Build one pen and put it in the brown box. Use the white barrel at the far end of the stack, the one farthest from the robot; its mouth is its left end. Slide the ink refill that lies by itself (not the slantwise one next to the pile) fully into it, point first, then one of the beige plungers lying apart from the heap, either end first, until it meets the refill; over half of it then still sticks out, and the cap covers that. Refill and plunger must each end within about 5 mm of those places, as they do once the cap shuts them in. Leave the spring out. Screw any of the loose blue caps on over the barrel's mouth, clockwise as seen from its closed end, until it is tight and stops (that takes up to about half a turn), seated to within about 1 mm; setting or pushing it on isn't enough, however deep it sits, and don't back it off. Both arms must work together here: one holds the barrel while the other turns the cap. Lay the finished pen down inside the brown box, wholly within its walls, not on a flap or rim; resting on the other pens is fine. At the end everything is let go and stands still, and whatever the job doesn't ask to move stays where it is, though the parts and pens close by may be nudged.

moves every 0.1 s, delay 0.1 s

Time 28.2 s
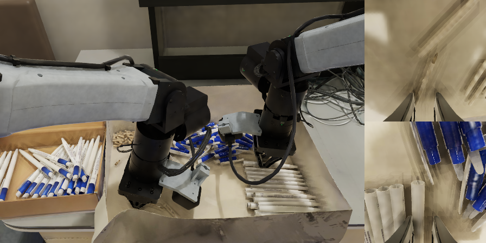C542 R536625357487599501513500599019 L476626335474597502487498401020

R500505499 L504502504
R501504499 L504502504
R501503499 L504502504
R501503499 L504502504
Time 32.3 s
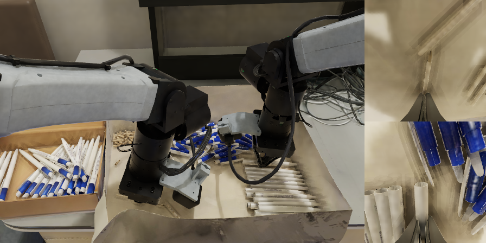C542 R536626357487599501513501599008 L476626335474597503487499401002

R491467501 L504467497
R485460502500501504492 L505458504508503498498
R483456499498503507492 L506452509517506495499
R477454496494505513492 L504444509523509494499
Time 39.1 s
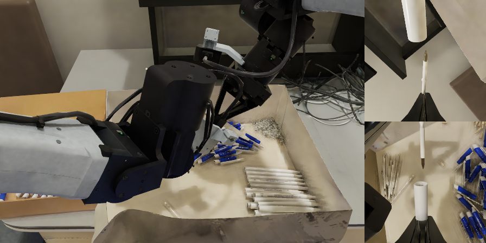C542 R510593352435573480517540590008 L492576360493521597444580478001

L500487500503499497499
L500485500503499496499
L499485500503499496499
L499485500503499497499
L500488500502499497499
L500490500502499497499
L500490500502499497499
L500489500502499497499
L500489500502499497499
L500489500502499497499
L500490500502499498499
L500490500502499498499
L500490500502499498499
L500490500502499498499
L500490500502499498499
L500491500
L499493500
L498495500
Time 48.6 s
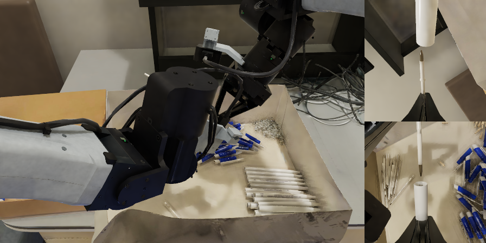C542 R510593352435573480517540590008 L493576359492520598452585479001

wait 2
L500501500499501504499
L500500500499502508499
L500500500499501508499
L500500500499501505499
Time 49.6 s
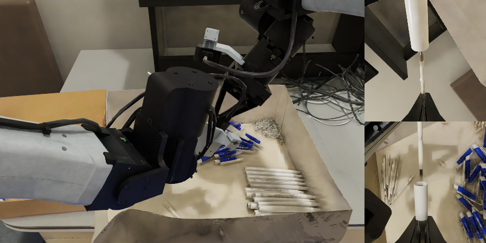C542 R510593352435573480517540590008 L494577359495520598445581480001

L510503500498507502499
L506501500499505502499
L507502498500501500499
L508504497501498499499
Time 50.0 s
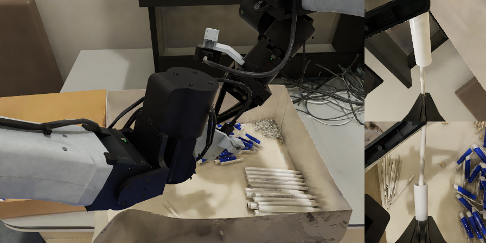C542 R510593352435573480517540590008 L497578359500522598442580482001

L510506496502496498499
L509504496503494497499
L507502497503492496499
L505501497503491496499
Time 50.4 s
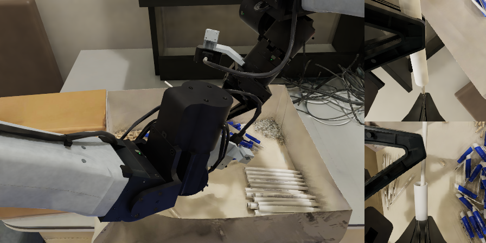C542 R510593352435573480517540590008 L501581357500521598442580483001

L502499499503492497499
L498497501502494498499
L495495502502495498499
L495495502501496498499
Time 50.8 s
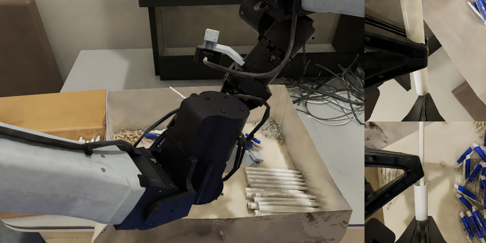C542 R510593352435573480517540590008 L503582356497520598444581482001

L496495502501496498499
L496495502501496498499
L497495502501497499499
L497496502501497499499
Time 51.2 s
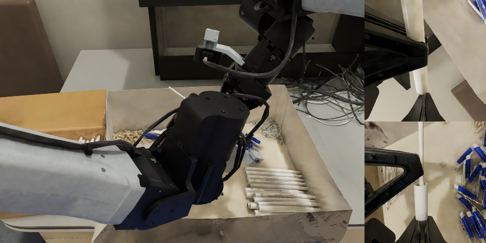C542 R510593352435573480517540590008 L502582356496519598445581482001

L497496502501497499499
L497496502501497499499
L497495502501497499499
L497496502501497499499
L497496502
L498496502
L498496502
L498496502
L498496502
L498496502
L499497502
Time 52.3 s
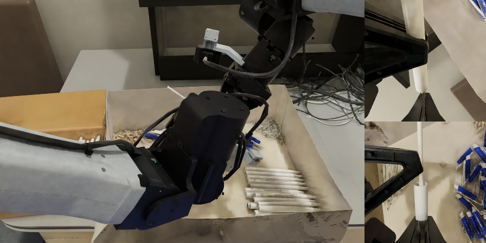C542 R510593352435573480517540590008 L502582356495519598445582481001

L499497502
hold
hold
hold
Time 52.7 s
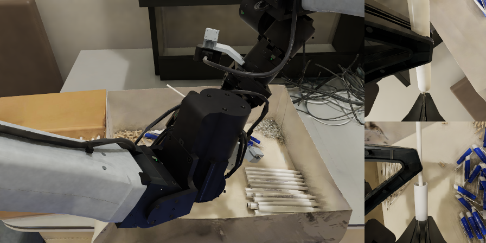C542 R509593352435573480517540590008 L502581356494518598446582481001

L500500501500500500523
L500500501500500500523
L500500500500500500517
hold
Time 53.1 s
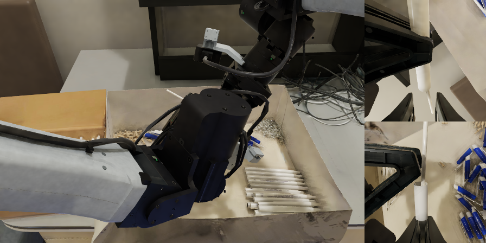C542 R509593352435573480517540590008 L502581356494519598446582481022

hold
hold
L501498489
L502496477
R502500503500499502492 L496494469496501497500
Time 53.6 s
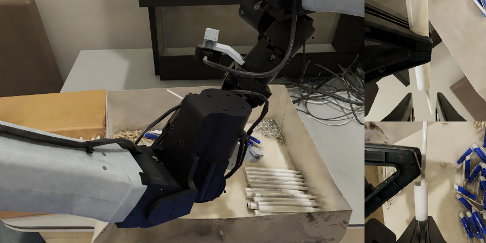C542 R510593352435573480517540590008 L502581356493519598446582481023

R504500505500498505492 L489492464493503494500
R506500509501498507492 L483498477485503490500
R508503510501497509492 L483508491479503487500
R508505512502495511492 L487524500472502484500
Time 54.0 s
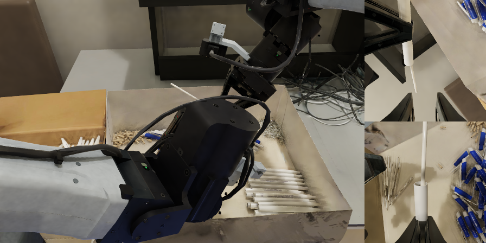C542 R511591354431570481515539591008 L500581347496526596449583476023

R508507513502494513492 L488534503468500483500
R509509515502494514492 L488532501467496481496
R510509515503495515492 L491531497467494480500
R510507514504495515492 L491532493467492481500
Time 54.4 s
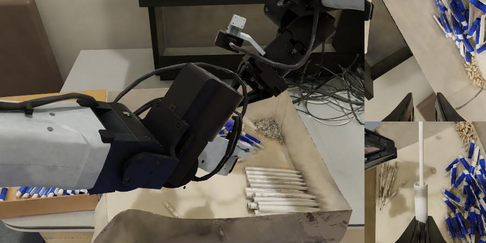C542 R515590359424562482509537592008 L496586351500551586464580453021

R509505513504496515492 L490536491466490483500
R508505512504496514492 L488537489465488484500
R507506511504496513492 L489534488466486485500
R507506510504497511492 L488530486467484485500
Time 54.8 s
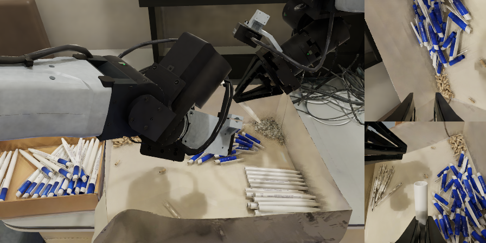C542 R519589364416552484502533595008 L493593354501573569484568428020

R507506508503498510492 L489528484467482486500
R506506507502498509492 L488526483467481487500
R505507507502498508492 L488524482467480487500
R504509506501498507492 L488522481468479489500
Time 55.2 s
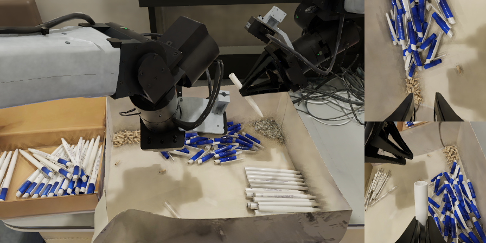C542 R522588367412545486499527596008 L490599355501588547508547412020

R504509504500499506492 L488520480468479489500
R502509502499499505492 L490519479470480491500
R501509500498499503492 L490518478471480492500
R499511499498499502492 L491519478474482493500
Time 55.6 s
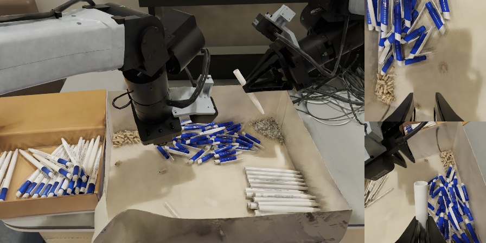C542 R523587369410542487498524597008 L486604356502596528529526408020

R499512499497499501492 L493520478476483494500
R499512499497499501492 L496524482480486494500
R499512499497499501492 L500526488483488493500
R499513499497499500492 L502528490488492494500
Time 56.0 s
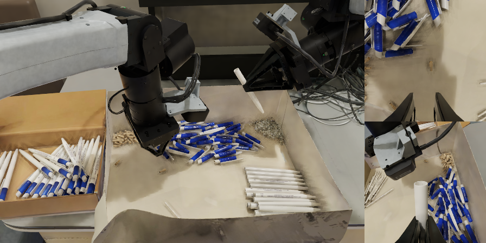C542 R523587369409541488497523597008 L483611354504600509547506412020

R499513499497499500492 L502529492492495495500
R499513499496499500492 L503526492495498496500
R499513499496499500492 L502526492495500497500
R499513499496499500492 L502521493496500498500
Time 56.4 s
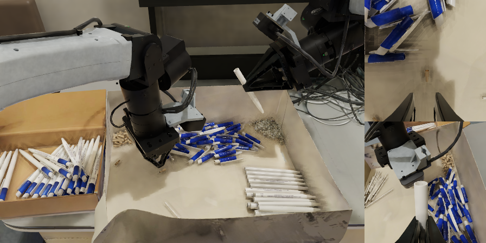C542 R523587369409540487497523597008 L483619353506600504553500415020

R499512499497499500492 L502519493496501498500
R499512499497499500492 L500515491496501499500
R499510499 L499511491496501501500
R500508498 L499508491496501501500
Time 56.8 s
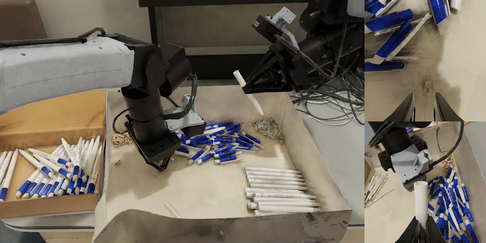C542 R523588369409540487496524597008 L484622354507600505553501415020

R500507499 L498507491496501501500
R499507498 L497507491496501501500
R499507499 L497507492496501501500
R500507499 L497507491496501501500
R500507499 L497506491496501501500
R499507499 L497506491496501501500
R499507499 L497507491496501501500
R500507499 L497507491496501501500
R500507499 L497507491496501500500
R499507499 L497506491496501500500
R500507499 L497507491496501501500
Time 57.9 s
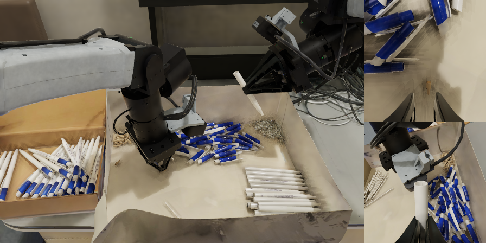C542 R523588369409540487496524597008 L484622354507600506553501415020

R500507499 L497506490495501501500
R499507499 L496507487494502501500
R499507499 L495508485493502501500
R500507499 L495508485493502502500
R500507499 L495508485493502502500
R499507499 L496507488494501501500
R500507499 L497506492496501501500
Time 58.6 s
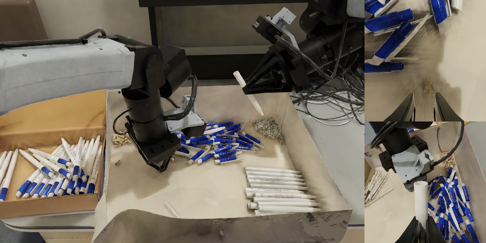C542 R523588369409540487496524597008 L484622354507600505553501415020

R500507499 L497506492496501501500
R499507499 L498506491496501501500
R499507499 L498506491496501501500
R499507499 L498506491496501501500
R500507499 L497506492496501501500
R500507499 L497506492496501501500
R500506499 L497506492496501501500
R499506499 L497506492496501501500
R499505499 L497505492496501501500
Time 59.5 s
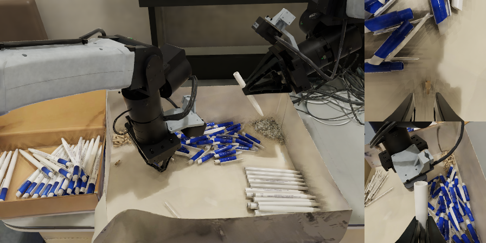C542 R523589369409540486496524597008 L484622354507600505553501416020

R500505499 L497505492496501501500
R500505499 L497505492496501501500
R500505499 L497505492496501501500
R500505499 L497505492496501501500
R500505499 L498505492497501501500
R500505499 L498504493497501500500
R499505499 L499503495
R499505499 L500501497
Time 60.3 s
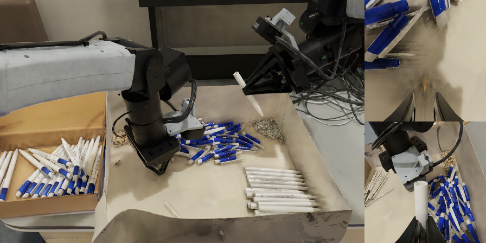C542 R523589369409540486496524597008 L483623353506600503553500416020

R499505499 L501501497
R500504499 L501501496
R500504499 L501501497
R500504499 L501501497
R499504499 L501501497
R500504499 L501501496
R500504499 L501501497
R500504499 L501501497
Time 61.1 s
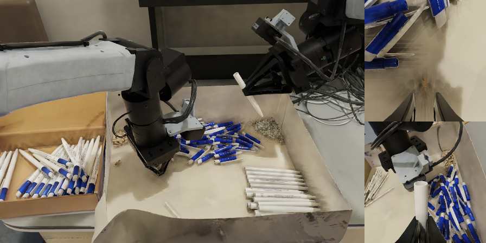C542 R523589369410540486496525597008 L483623353506600503553499415020

R500504499 L501500497
R499504499 L501500497
R500503499 L500500498
R500502499 L500500498
L500500498
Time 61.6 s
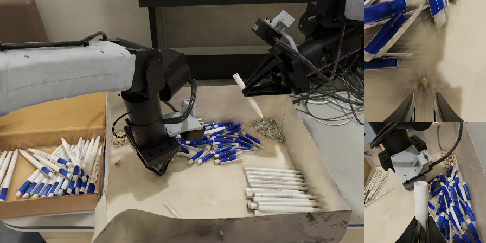C542 R523590369409540486496525597008 L483623352506600503553499415020

L501500497
L501500498
L500500498
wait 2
L500500500500502501500
L499500501500503501500
L499503502501503501500
L500505503
L500507502
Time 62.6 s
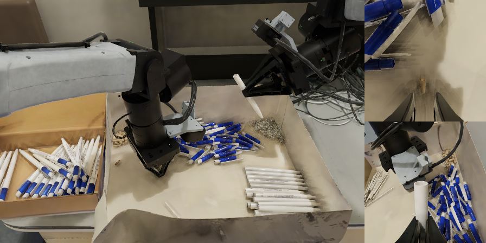C542 R523590369409540486496525597008 L483624352506600502552499415020

L499509502
L499511502
L501510504
L501510504
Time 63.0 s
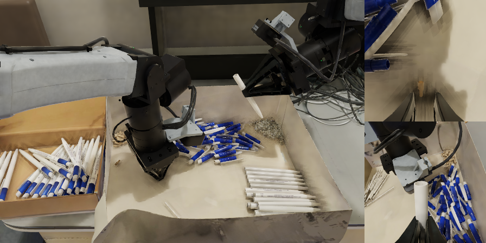C542 R523590369409540486496525597008 L483626351505600501552498414020

L501514504
L500516504
L500518504
L500516504
L500515504
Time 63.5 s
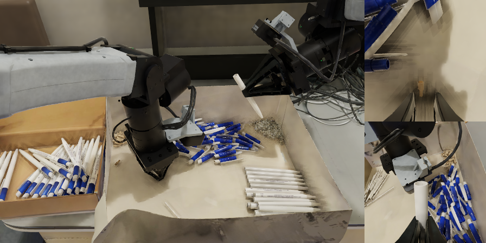C542 R523590369409540486496525597008 L483626351506600502552499414020

L501510504
L501505504
L501505504
L501505504
L501505504
L501505504
L500505505
L500505505
L501504504
L501505504
L501505504
L501505504
L501505504
L501505504
L501504504
L503499506501502501500
L504493508501504501500
L503493507501504501500
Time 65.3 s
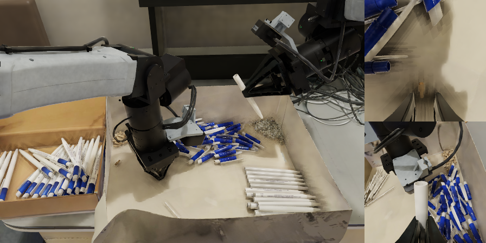C542 R523590369409540486496526597008 L483626352506600502550499414020

L499494503
L496500498
L495506497
L495509497
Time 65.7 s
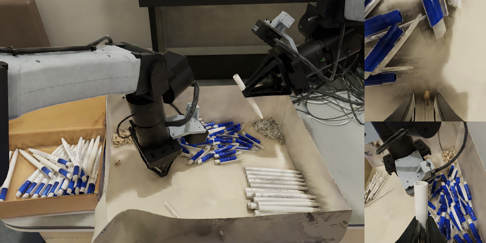C542 R523590369409540486496526597008 L484626354506600503548499412020

L495512497
L495514496
L495516496
L496515496
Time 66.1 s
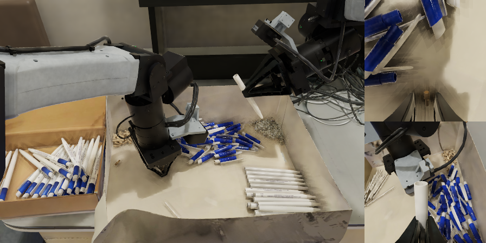C542 R523590369409540486496526597008 L484626354507600504548500412020

L496514496
L496509496499500503500
L495503497499499503500
L495503497499499503500
L494504497499499503500
L495504497499499503500
L494504497499499503500
L494504498499499503500
L494504498499499503500
L494504498499499503500
L495504497499499503500
L495504497499499503500
L495504497499499503500
L494504498499499503500
L494504498499499503500
L494504498499499503500
L492499495499497503500
L489493492499496504500
L489494492499496504500
L489494492499496504500
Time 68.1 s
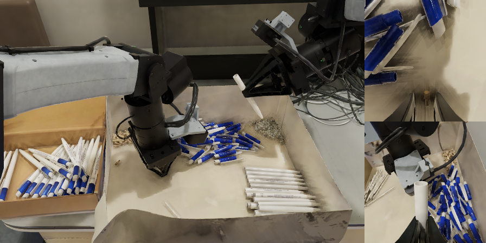C542 R523590369409540486496526597008 L484626354507600504548500412020

L491500493499497503500
L492506493499497503500
L492509493499498503500
L492512493498498503500
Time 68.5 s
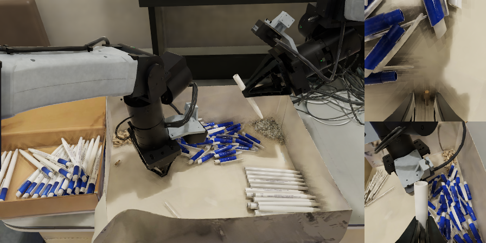C542 R523590369409540486496526597008 L484626354508600505549500413020

L491514493498498504500
L491516493498498504500
L491515493498498504500
L492514493497498504500
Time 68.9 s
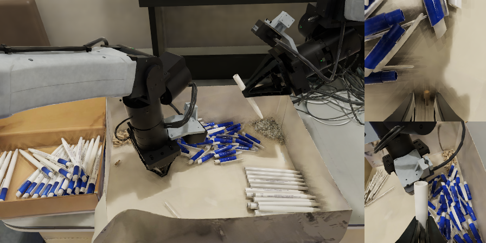C542 R523590369409540486496526597008 L484626354508599506549501413020

L492509493497498504500
L492503494497498504500
L492503494497498504500
L492504494497498504500
L492504494497498504500
L492504494497498504500
L492504493497498504500
L492504493497498504500
L493503494497498504500
L493503495498498504500
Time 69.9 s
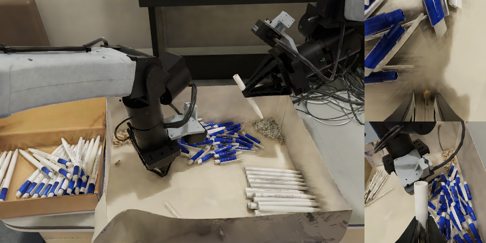C542 R523590369409540486496526597008 L484626354508599506550501413020

L493503495498498504500
L493503495498499504500
L493503495498499504500
L493503495498499504500
L493503495498499504500
L493503495498499504500
L493503495498499504500
L493503495498499503500
L493503495498499503500
